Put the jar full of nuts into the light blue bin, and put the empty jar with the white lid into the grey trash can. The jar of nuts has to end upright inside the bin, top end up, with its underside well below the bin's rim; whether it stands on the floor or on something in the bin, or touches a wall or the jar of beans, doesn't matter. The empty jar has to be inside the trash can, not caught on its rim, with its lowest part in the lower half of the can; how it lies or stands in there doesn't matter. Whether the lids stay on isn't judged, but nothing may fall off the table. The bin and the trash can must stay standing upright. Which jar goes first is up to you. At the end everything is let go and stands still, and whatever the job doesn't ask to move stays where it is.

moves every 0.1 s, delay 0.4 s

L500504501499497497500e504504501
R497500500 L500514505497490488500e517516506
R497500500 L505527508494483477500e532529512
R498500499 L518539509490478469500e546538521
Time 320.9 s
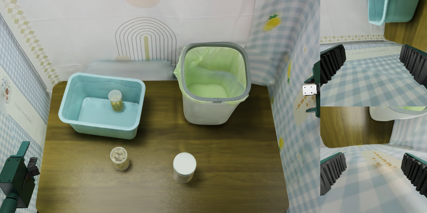C564 R613710364501596529502471596080e597595288 L390760339501535593503593465080e352734209

R498500499 L538546509487476463500e559542531
R498500500 L563546508484476460500e568540539
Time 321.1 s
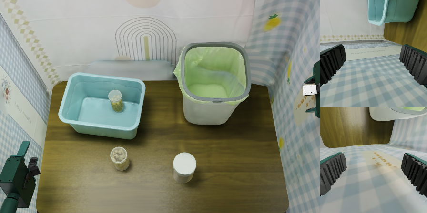C564 R613710364501596529502471596080e597595288 L390763340498537593512592463080e355737211

L586539504481480460500e573533545
L601526500480485463500e572523546
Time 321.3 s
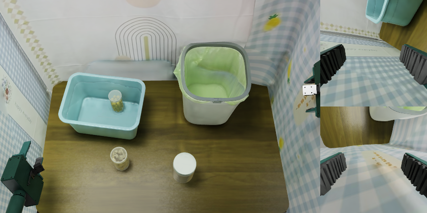C564 R613710364501596529502471596080e597595288 L393771342492545589539583461080e364745215

L606511495481490468500e567513545
L598498491483495475500e558505538
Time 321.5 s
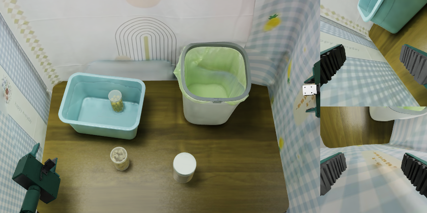C564 R613710364501596529502471596080e597595288 L405782343492558581569562462080e378753222

L576492490487498482500e545500529
L546492493492499490500e526498517
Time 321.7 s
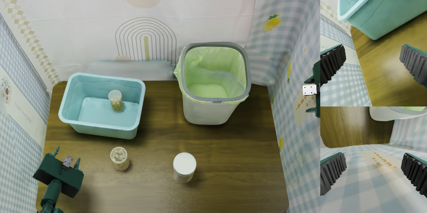C564 R613710364501596529502471596080e597595288 L426789343501571571587533465080e393758232

L517496497497500496500e511499507
L504498500
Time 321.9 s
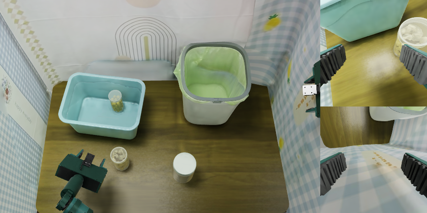C564 R613710364501596529502471596080e597595288 L443790342510577563593516466080e403760239

hold
hold
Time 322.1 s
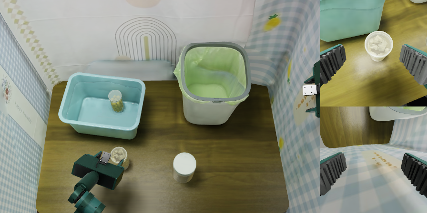C564 R613710364501596529502471596080e597595288 L460788339520580556594501465080e411760244

hold
L500505500498499501500
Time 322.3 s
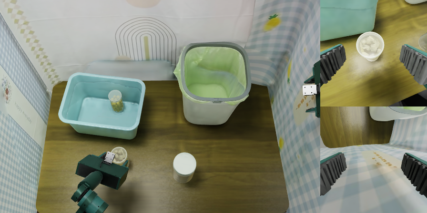C564 R613710364501596529502471596080e597595288 L460788339521580556594500466080e413760245

L499510502496499502500
L498511503495500502500e489502522
L498511502495500502500e485502525
L498512504496500502500
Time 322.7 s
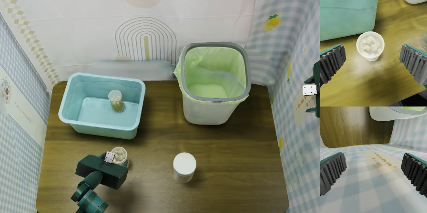C564 R613710364501596529502471596080e597595288 L460788339520581555594500466080e413760246

L500512504497500501500
L501511505
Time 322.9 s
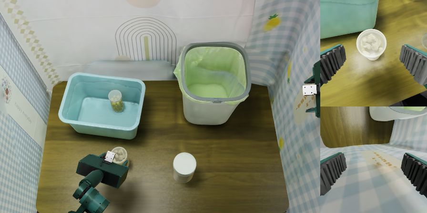C564 R613710364501596529502471596080e597595288 L459791340519583552594499467080e411760249

L502510505e489500513
L502510505e487500514
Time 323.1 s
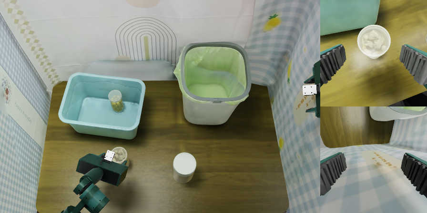C564 R613710364501596529502471596080e597595288 L459794341517586549594501466080e410760253

L501511506
L502510506
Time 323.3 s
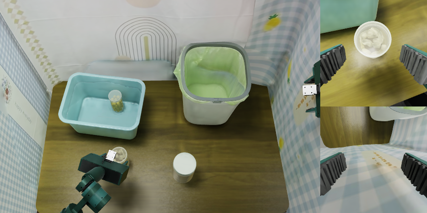C564 R613710364501596529502471596080e597595288 L459796341517586548594501466080e409760254

L503509505
L502506503
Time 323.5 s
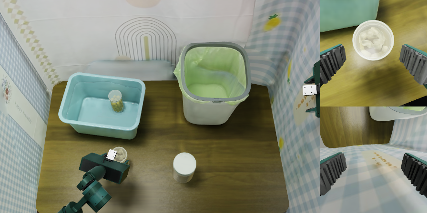C564 R613710364501596529502471596080e597595288 L459799343516586548594501467080e407761257

L501506503e494499509
L502507504e493499511
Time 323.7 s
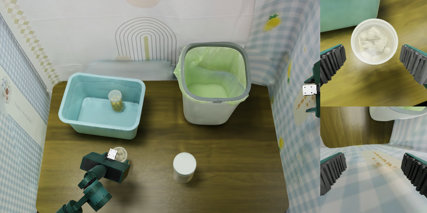C564 R613710364501596529502471596080e597595288 L460801344517586548594500466080e406760257

L501506504
L501503502
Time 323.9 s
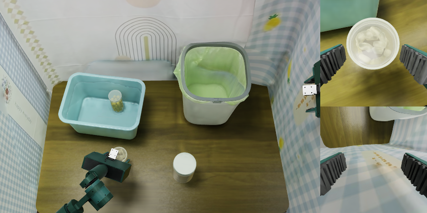C564 R613710364501596529502471596080e597595288 L460803345517586548594500466080e405760258

L501503502
L502505503
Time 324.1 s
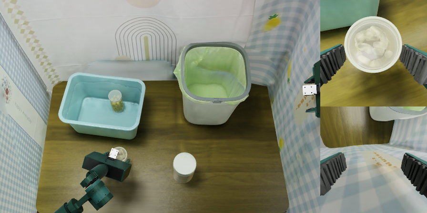C564 R613710364501596529502471596080e597595288 L460805346517586548594500467080e404760260

L502505502
L501504502
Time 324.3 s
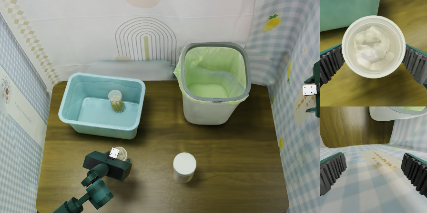C564 R613710364501596529502471596080e597595288 L460805346517586548594500467080e404760260

L501502502e497499507
L500500500499500500495e497499506
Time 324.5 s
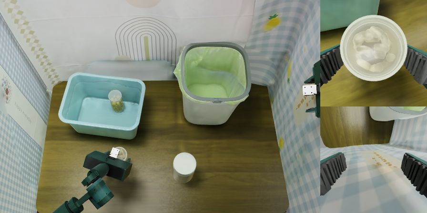C564 R613710364501596529502471596080e597595288 L461806347517586548594500466080e404760261

L500500500499500500495
L501500500500500500490
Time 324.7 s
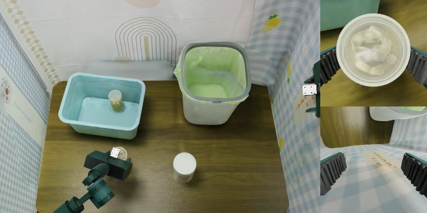C564 R613710364501596529502471596080e597595288 L461807347517586548594500466080e403760261

L500500500500500500490
L500500500500500500490
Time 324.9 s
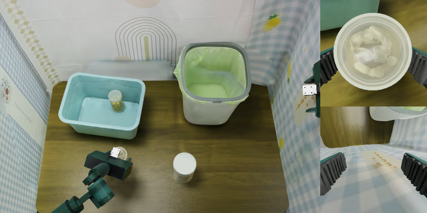C564 R613710364501596529502471596080e597595288 L461808347517586547594500467078e403760262

L500500500500500500490
L500500500500500500490
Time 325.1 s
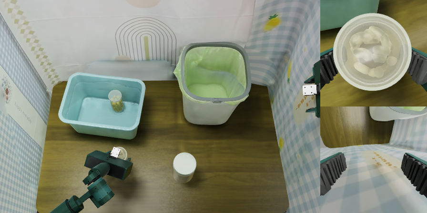C564 R613710364501596529502471596080e597595288 L461807347517586547594500466072e403760262

L500500500500500500495
L500500500500500500495
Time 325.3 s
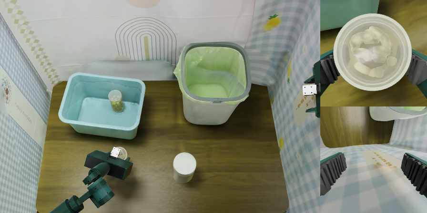C564 R613710364501596529502471596080e597595288 L461807347517586547594500466067e403760262

L500494500500500500495
L500488500500500500505
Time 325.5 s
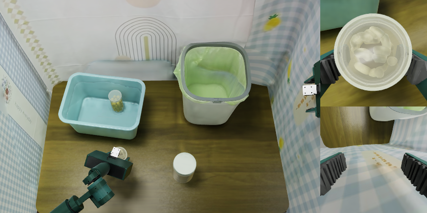C564 R613710364501596529502471596080e597595288 L461807347517586547594500466066e403760262

L501486500
L501492501
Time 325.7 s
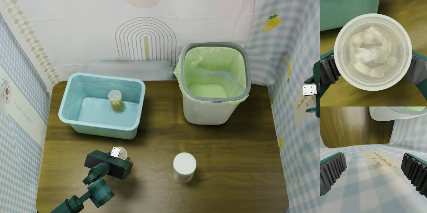C564 R613710364501596529502471596080e597595288 L461807347517586547594500466066e403760262

L500498501
hold
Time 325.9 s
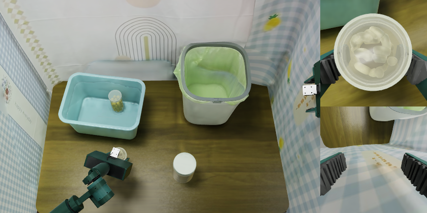C564 R613710364501596529502471596080e597595288 L460806347516587547594501467066e403760263

hold
hold
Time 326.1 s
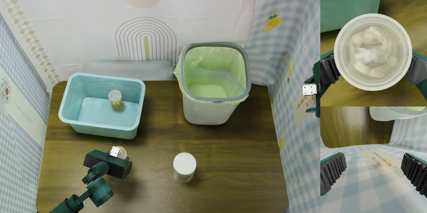C564 R613710364501596529502471596080e597595288 L461804347516587547594501466066e403760263

L500494502e502499503
L500479507501498500500e506498510
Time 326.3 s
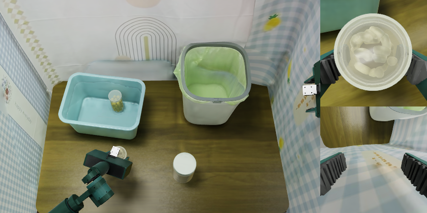C564 R613710364501596529502471596080e597595288 L461804347516587547594500466066e403760264

L500460512502497499500e511496519
L498446514502498499500e514493526
L496438512502498499500e517490531
L494436508502498499500e518488532
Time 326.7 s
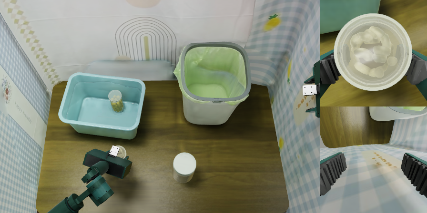C564 R613710364501596529502471596080e597595288 L460800348515587547595501467066e405759266

L493440503502498499500e517487531
L492449499502499499500e515487526
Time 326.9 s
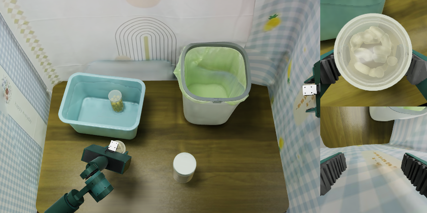C564 R613710364501596529502471596080e597595288 L460789351515586549595501469066e408758271

L493462497e511490520
L496478498e506493512
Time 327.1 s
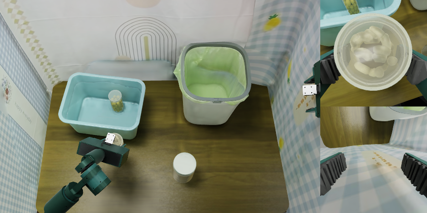C564 R613710364501596529502471596080e597595288 L459778352515585550596500470066e410756276

L499491500e502498504
hold
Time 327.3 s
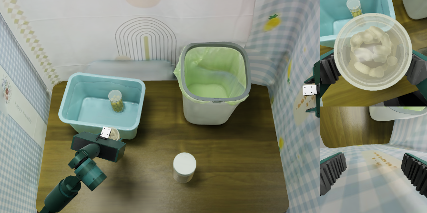C564 R613710364501596529502471596080e597595288 L457766353515585551596500472066e414754282

hold
hold
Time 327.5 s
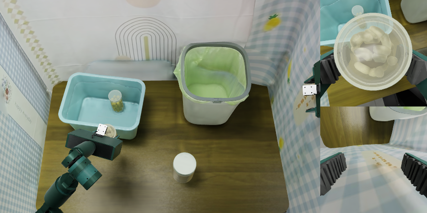C564 R613710364501596529502471596080e597595288 L456758352515584552596500472066e416751287

hold
L493500518502499500500e494498507
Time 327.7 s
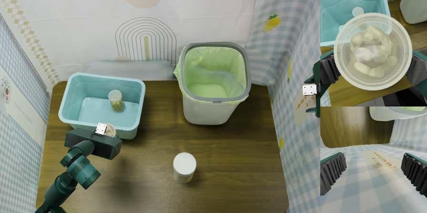C564 R613710364501596529502471596080e597595288 L456757352515584552596500472066e417751287

L477497559503496501500e485490525
L461493586503493500500e480482539
L466491570503494499500e483484531
L485495529502497499500e492493513
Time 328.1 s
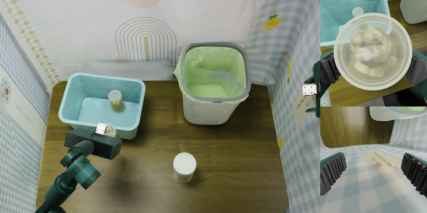C564 R613710364501596529502471596080e597595288 L455757355516583553596500472066e415750290

L498499505
hold
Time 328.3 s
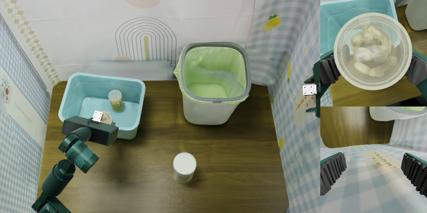C564 R613710364501596529502471596080e597595288 L447756373512583555597501477066e412747296

hold
hold
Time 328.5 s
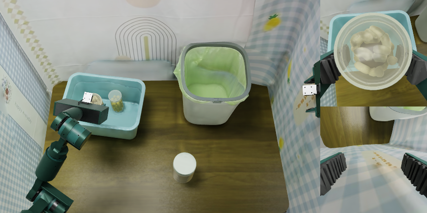C564 R613710364501596529502471596080e597595288 L442755381511581557598501480066e410745300

L499504503e500500500
L497515513499499500500e500501499
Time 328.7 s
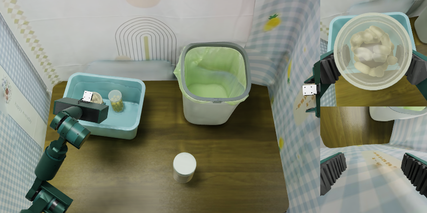C564 R613710364501596529502471596080e597595288 L442755381512582557598501479066e409745300

L493529524498497500500e501502498
L489542530497496500500e502503496
L485553530496496500500e501503495
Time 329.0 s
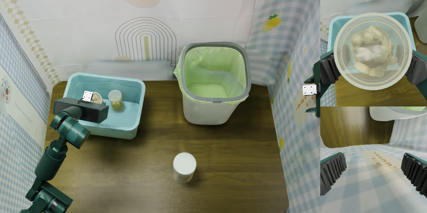C564 R613710364501596529502471596080e597595288 L443755382512581557598500479066e409745300

L483560526496497500500e501504495
L482562520496498501500e501504494
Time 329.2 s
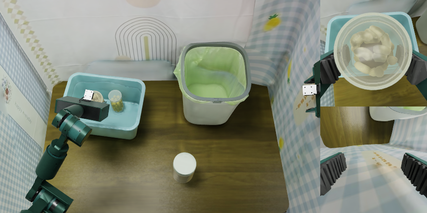C564 R613710364501596529502471596080e597595288 L442760385511582556598500480066e409746299

L484558512497498501500e501504495
L488546506498499500500e501503495
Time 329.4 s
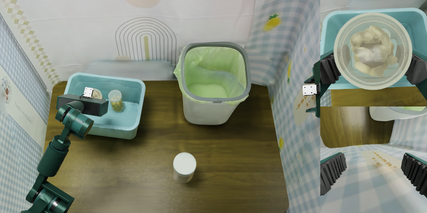C564 R613710364501596529502471596080e597595288 L439770392509583555599500483066e409746298

L493529502e501501498
L498510501e501500500
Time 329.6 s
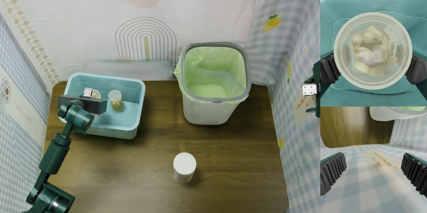C564 R613710364501596529502471596080e597595288 L435783397508585552599500485066e410747297

hold
hold
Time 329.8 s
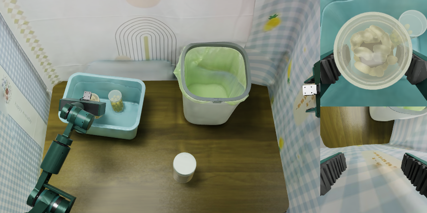C564 R613710364501596529502471596080e597595288 L431798400507586550599500487066e410748296

hold
hold
